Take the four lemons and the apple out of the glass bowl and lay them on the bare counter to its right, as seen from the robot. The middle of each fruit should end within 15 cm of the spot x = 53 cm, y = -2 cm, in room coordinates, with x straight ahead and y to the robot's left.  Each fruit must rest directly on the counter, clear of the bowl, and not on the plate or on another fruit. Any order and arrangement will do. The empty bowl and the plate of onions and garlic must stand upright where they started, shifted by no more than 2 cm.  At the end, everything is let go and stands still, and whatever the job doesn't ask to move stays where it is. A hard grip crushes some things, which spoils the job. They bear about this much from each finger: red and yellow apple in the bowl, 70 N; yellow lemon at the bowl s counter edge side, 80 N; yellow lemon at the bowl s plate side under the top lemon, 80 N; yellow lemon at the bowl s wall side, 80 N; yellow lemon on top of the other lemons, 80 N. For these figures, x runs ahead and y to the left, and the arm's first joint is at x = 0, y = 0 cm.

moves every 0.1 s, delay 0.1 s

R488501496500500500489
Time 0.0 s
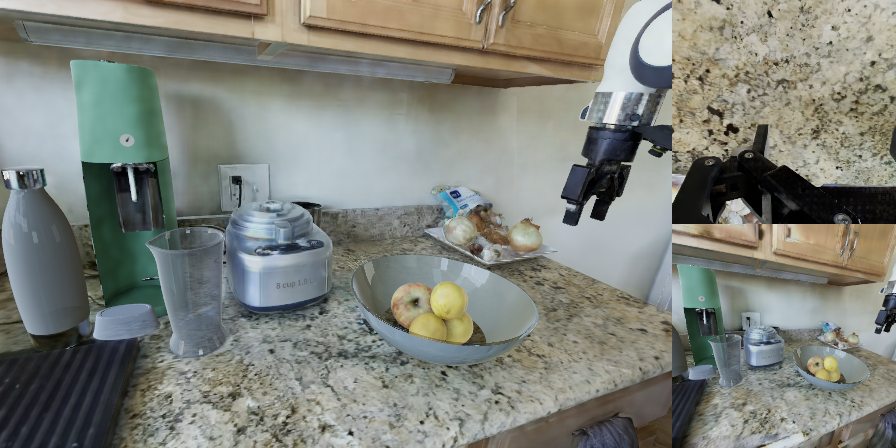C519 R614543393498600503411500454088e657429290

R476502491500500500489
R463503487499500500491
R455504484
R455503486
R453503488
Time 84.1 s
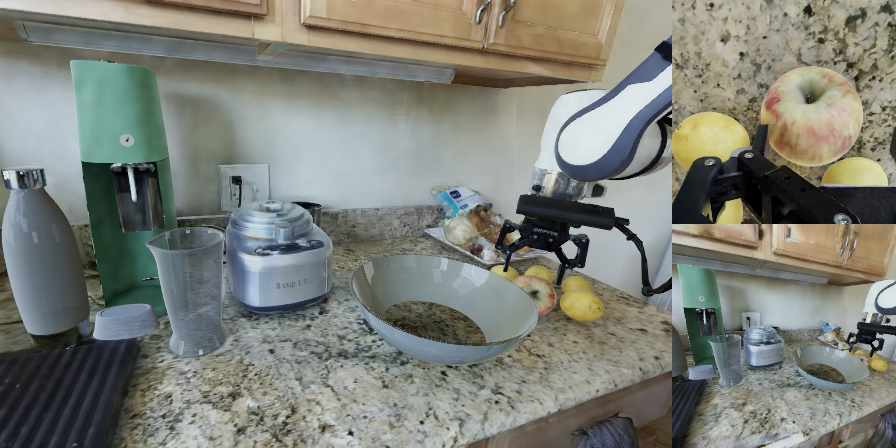C519 R600570399497600500412497548088e643434315

R519446510500500497500
R518460510500500496500
R517470509499500496500
R514482505499500496500
R511489503499499496500
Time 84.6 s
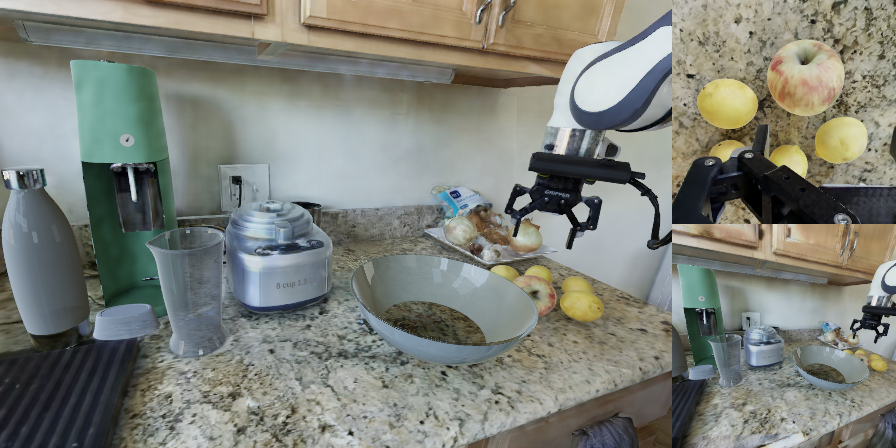C519 R603556402497600500413497548088e649432308

R510493501499499496500
R510494500499499496500
R510494501499499496500
R509494501500499496500
R509494501500500496500
R509494501500500496500
R509494501500500496500
R509494501500500496500
R509494501500500496500
R509494501499500496500
R509494501499500497500
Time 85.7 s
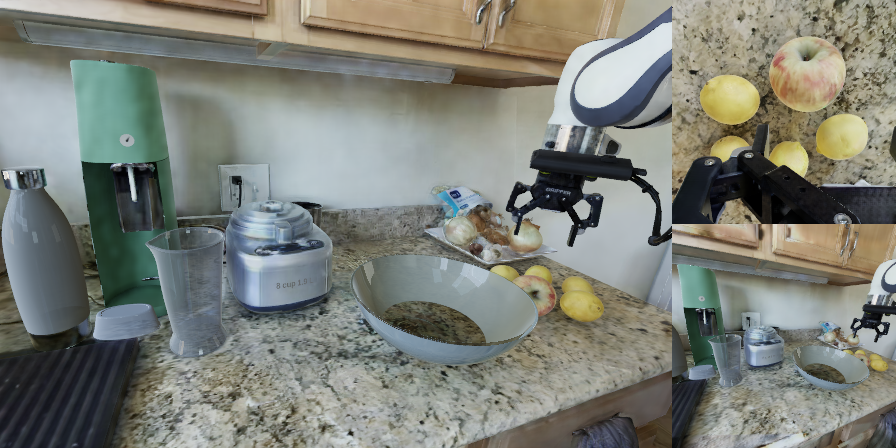C519 R604556402497600500412498547088e649432308

R507494501
R506494501
R505495500
R505495500
R505495500
R505495500
R505495500
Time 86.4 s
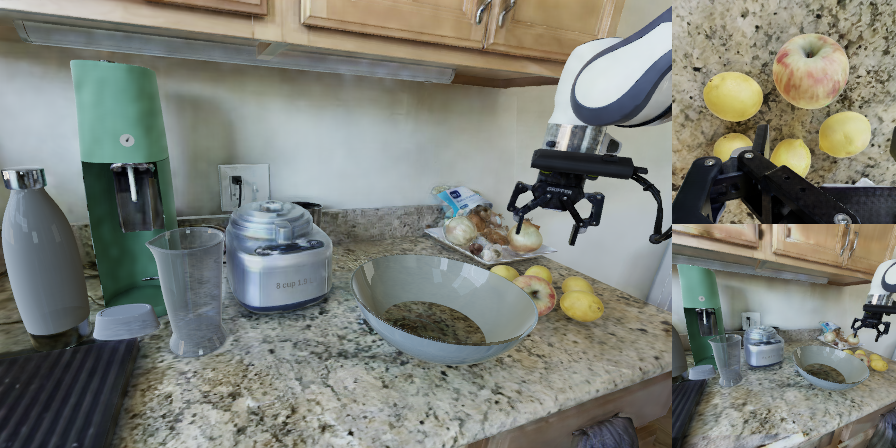C519 R605556403498600500412498547088e649432308

R504495500
R502497499
R500498499
hold
hold
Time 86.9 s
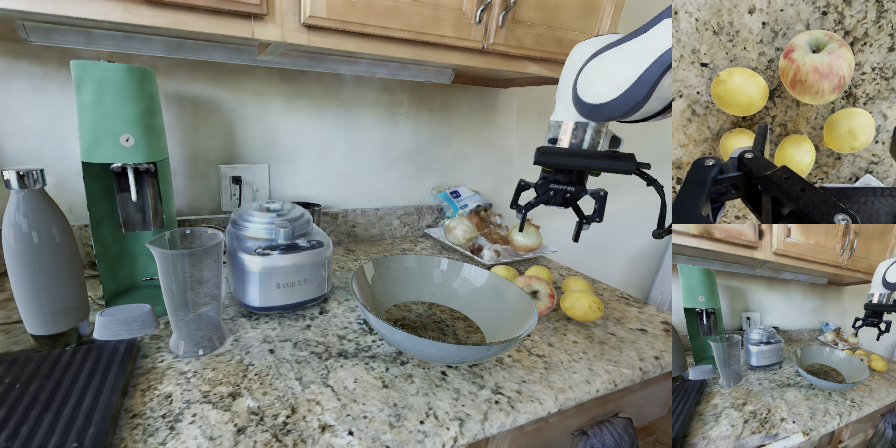C519 R606554403499600499412500547088e649431308

R499501499
R499501499
hold
hold
hold
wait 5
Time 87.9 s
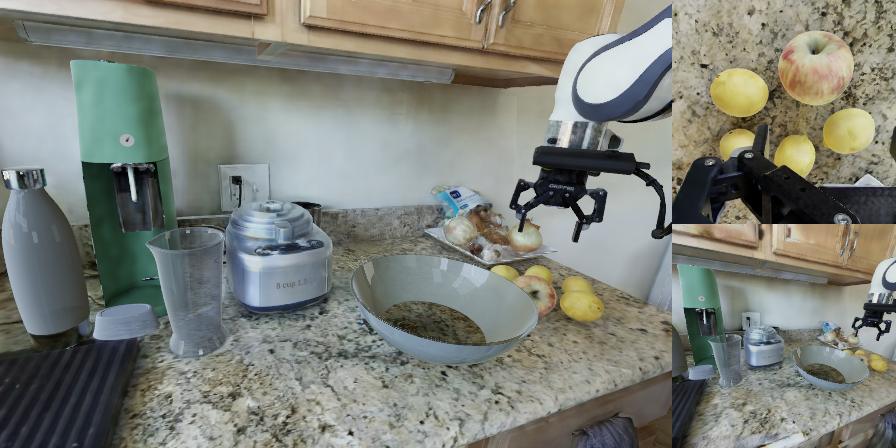C519 R606554403500600499412500547088e649431308

hold
hold
hold
hold
hold
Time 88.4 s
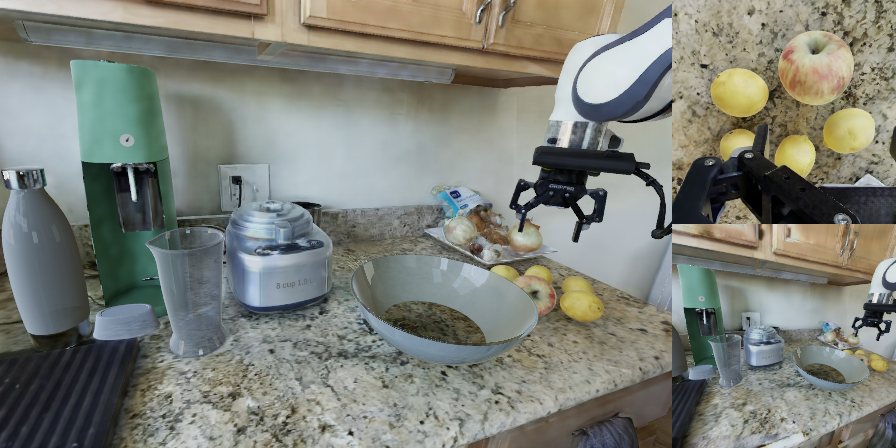C519 R606554403500600499412500548088e649431308

done
